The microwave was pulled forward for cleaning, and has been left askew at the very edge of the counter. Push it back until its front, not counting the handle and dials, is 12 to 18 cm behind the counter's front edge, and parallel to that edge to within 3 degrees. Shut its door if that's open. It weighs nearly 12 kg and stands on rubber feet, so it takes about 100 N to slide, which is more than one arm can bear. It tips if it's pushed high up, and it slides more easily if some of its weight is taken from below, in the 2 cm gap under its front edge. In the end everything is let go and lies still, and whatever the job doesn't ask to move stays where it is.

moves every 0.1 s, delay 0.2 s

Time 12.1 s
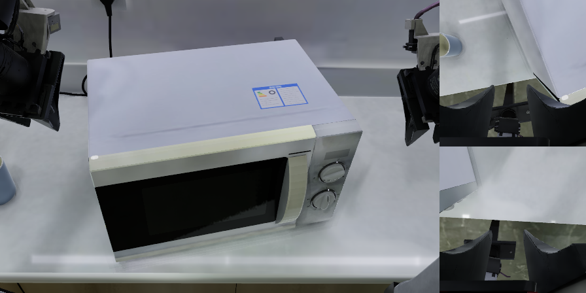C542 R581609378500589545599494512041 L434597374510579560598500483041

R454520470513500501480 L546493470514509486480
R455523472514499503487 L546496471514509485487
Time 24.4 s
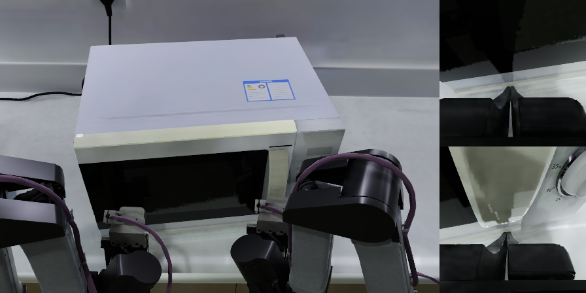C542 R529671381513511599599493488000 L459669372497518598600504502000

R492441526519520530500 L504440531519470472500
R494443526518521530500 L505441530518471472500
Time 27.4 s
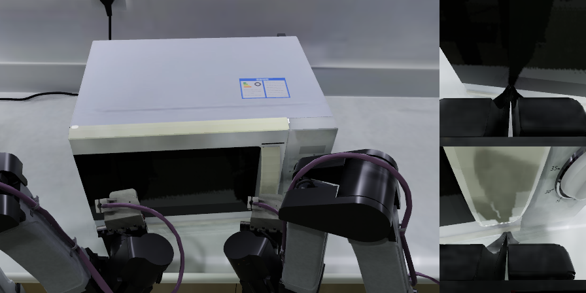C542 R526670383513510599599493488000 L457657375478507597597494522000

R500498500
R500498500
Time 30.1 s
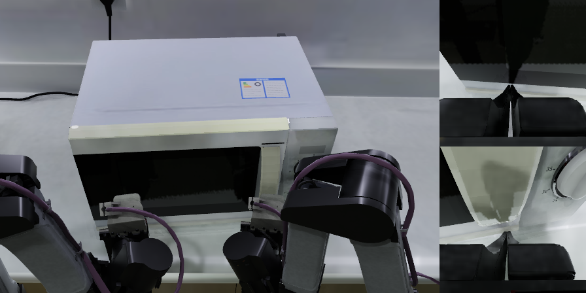C542 R526669382515509599599494486000 L458660374482507598598498519000

R497507496501499498500 L499520499498503506500
R497510498500498497500 L501519502497504505500
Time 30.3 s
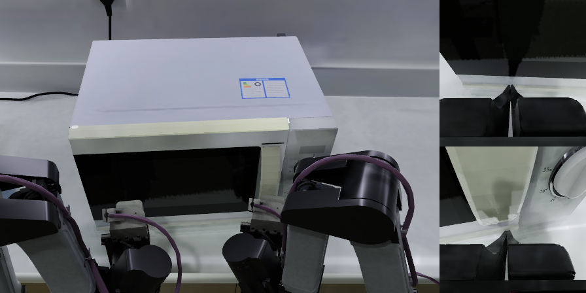C542 R526668381516508598599495485000 L457664373482508598598502517000

R498513499498498495500 L499518504496504506500
R498515499497497492500 L500515505496504505500
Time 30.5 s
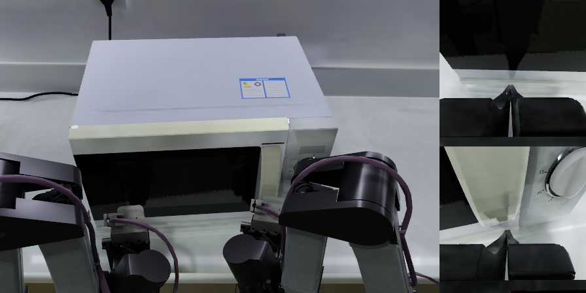C542 R525667381517505598599501483000 L458666373484508598599502516000

R498516501496497493500 L500511506496503503500
R499517502496497494500 L500509505497502503500
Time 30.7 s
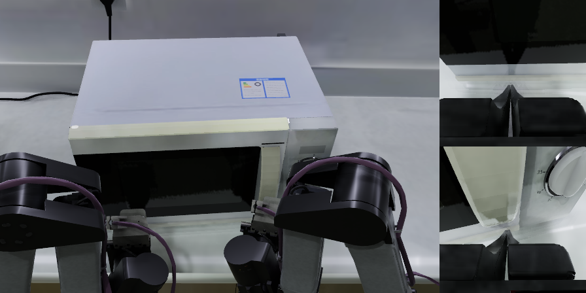C542 R525667381517505598599500483000 L458669374486509599599504514000

R499517504496497495500 L500505506497501500500
R498517506496497496500 L500505507
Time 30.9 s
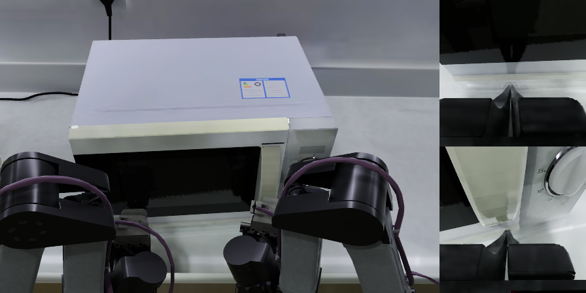C542 R525668381517505598598499483000 L457670375486510598599505513000

R498517507496497496500 L500505507
R498518508495497496500 L501506506497501501500
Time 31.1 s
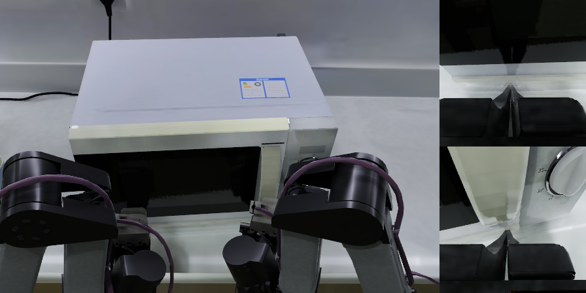C542 R525668381518505598598499482000 L457670375485511598599505515000

R498515510496498497500 L503504506498500499500
R497512512497499499500 L505501507499500498500
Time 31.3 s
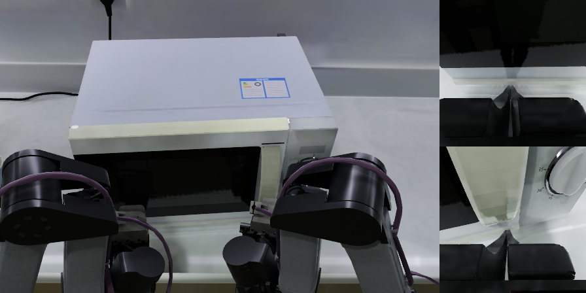C542 R525668381518505598598499482000 L456670376484511598599504515000

R496505512499500503500 L506496508501498495500
R495500514501501505500 L507493508502497493500
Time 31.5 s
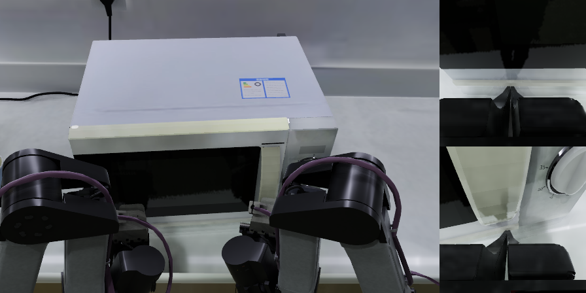C542 R526669382518506598598497482000 L456670376484511598599504516000

R495500514501501505500 L508493507502498494500
R496501514500501504500 L508493506502498494500
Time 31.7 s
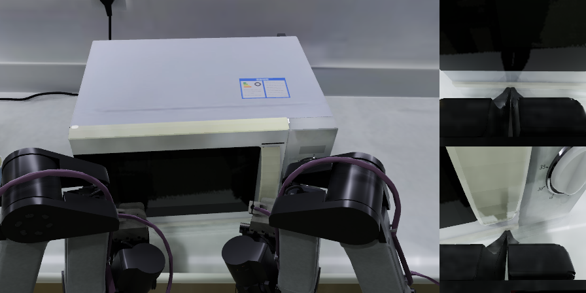C542 R526669382518506598598497482000 L456670377483511598599504517000

R495501514500501504500 L508493506502498494500
R495500514500501505500 L508493506502499494500
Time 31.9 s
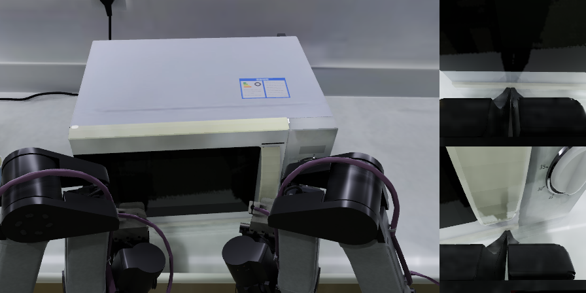C542 R526669382518505598598497482000 L456670377483511598599504517000

R495500514500501505500 L508493506502499494500
R495500514501501505500 L508493506502498494500
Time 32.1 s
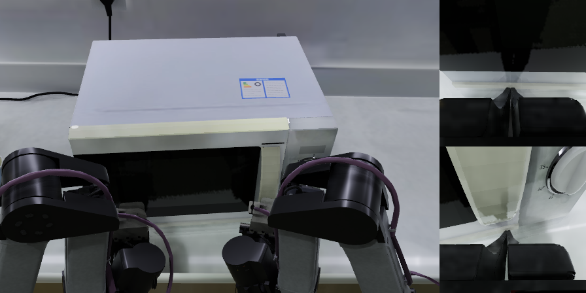C542 R526669382518505598598497482000 L456670377483511598599504517000

R494498512501501506500 L508493506502498494500
R495499512501501505500 L508493506502499494500
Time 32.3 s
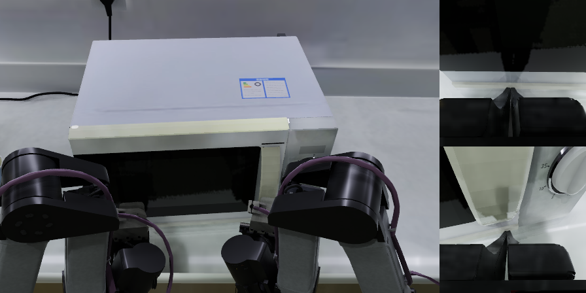C542 R526669382519506598598496482000 L456670377483511598599504517000

R494498512501501506500 L508493506502499494500
R494498512501501506500 L508493506502498494500
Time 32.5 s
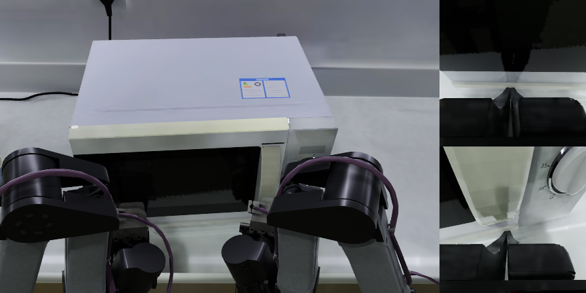C542 R526670382519506598598496482000 L456670377483511598599504517000

R494498512501501506500 L508493506502498494500
R494501505500499502500 L508493506502499494500
